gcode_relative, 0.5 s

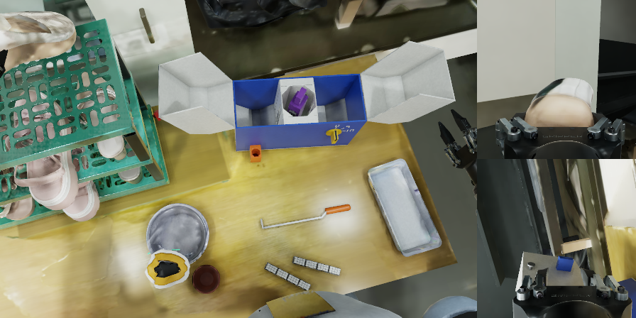R 396 -514 231, 99 7 -14, -15 21 -96, 50. L 599 356 632, 81 -59 -6, -59 -81 -1, 89. Camera 170 71 1178, 26 -7 -96, -26 -97 0

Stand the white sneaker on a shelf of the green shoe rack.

T1 G91 G1 X0.0 Y0.0 Z0.0 A0.0 B0.0 C0.0 S50.2
T2 G91 G1 X-36.1 Y25.0 Z-48.7 A2.7 B3.5 C0.3 S49.5
